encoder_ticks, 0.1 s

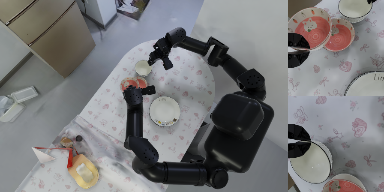R joints -58 -34 42 -66 44 -48 76, 579 -217 66, 27 16 -95, 39 88 26, 4. L joints 65 152 57 -93 19 13 -50, 547 59 131, 24 -17 -96, -67 68 -29, 6. Camera 285 313 1278, 16 -24 -96, -84 -55 0
1385,1659,2522,1303,2549,1497,2914,4,2788,3781,2695,987,2265,2191,1476,6

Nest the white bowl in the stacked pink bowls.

1385,1659,2521,1301,2549,1497,2914,0,2802,3818,2705,1001,2248,2150,1479,0
